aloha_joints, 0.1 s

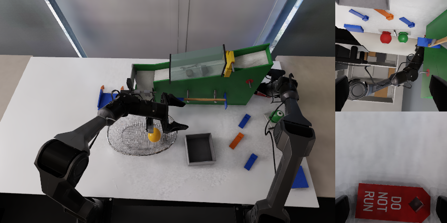R joints -12 145 -118 6 42 -10, 579 -433 21, 45 -7 -89, -15 -99 0, 99. L joints -23 103 -67 -80 57 -76, 329 -18 212, 6 -90 -44, 99 12 -10, 95. Camera 3 0 875, 46 5 -89, 6 -100 -2
[-0.403, 1.806, -1.175, -1.401, 0.994, -1.320, 0.95, -0.215, 2.525, -2.060, 0.111, 0.734, -0.167, 0.99]

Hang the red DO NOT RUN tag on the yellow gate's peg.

[-0.403, 1.806, -1.175, -1.401, 0.994, -1.320, 0.95, -0.212, 2.542, -2.070, 0.093, 0.724, -0.145, 1.00]
